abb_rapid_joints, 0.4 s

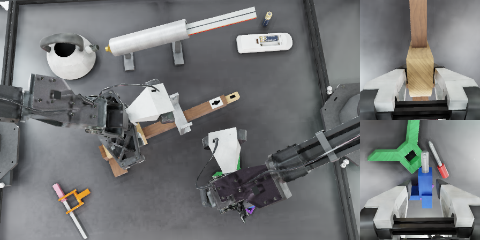R joints 19 25 11 5 77 104, -136 -154 43, 4 -36 -93, 6 -93 36, 36. L joints -3 6 24 3 54 -24, -7 93 89, 4 -11 -99, -94 -34 0, 30. Camera -164 -5 782, 26 -2 -97, -7 -100 0
T_ROB_R: MoveAbsJ [19.1,24.8,10.8,5.5,77.2,104.2], vmax, fine, tool0;
T_ROB_R: g_MoveTo 36.4;
T_ROB_L: MoveAbsJ [-2.6,6.3,24.1,2.9,53.5,-23.8], vmax, fine, tool0;
T_ROB_L: g_MoveTo 30.0;

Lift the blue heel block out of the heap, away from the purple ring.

T_ROB_R: MoveAbsJ [19.2,25.9,11.2,5.5,77.3,104.0], vmax, fine, tool0;
T_ROB_R: g_MoveTo 35.6;
T_ROB_L: g_MoveTo 19.7;
